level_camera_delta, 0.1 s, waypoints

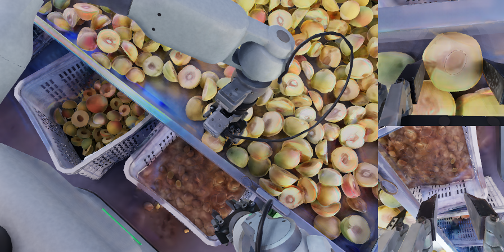R 65 663 38, -20 93 31, -84 0 -55, 33. L 61 743 212, -25 93 -28, -74 1 68, 60. Camera 1160, -1 95 32, 100 1 0

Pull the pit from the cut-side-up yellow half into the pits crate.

R487497524500500500501 L499479501500499500497
